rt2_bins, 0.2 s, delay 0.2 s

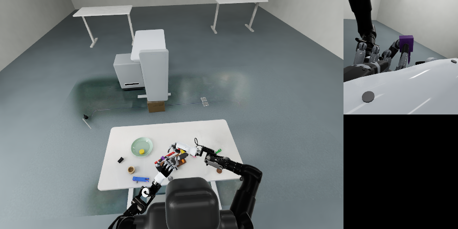R 363 39 362, -47 88 -8, 82 46 35, 39, tips -27 113 187, -32 175 207, -38 125 157, -59 130 148, -79 136 140. L 343 87 375, 37 14 92, 55 -83 -9, 11, tips 10 122 196, 12 168 202, 23 127 151, 45 133 146, 66 138 140. Camera -45 34 1238, 65 -2 -76, -5 -100 -2

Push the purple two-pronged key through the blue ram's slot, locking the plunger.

0 128 126 126 132 137 128 136 128 128 128 128 128 128 128 128 128 128 128 128 128 128 128 127 128 138 128 128 128 255 128 128 128 128 128 128 128 128 128 128 128 128 128 128 128
